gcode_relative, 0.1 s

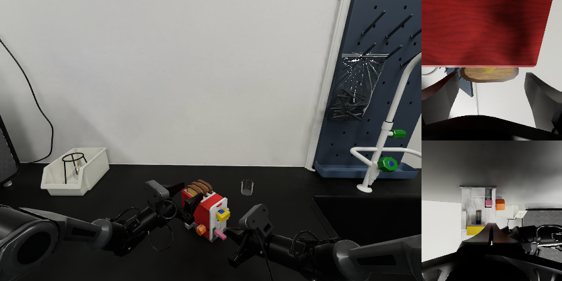R 407 -74 84, 64 68 -35, -73 68 -1, 0. L 513 48 142, 72 -68 14, 69 72 -1, 80. Camera -1 -16 531, 92 0 -39, 0 -100 0

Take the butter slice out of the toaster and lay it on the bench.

T1 G91 G1 X-0.4 Y-0.4 Z0.3 A0.0 B-0.1 C-0.2 S0.0
T2 G91 G1 X0.7 Y-0.3 Z0.2 A0.0 B0.0 C0.0 S79.8
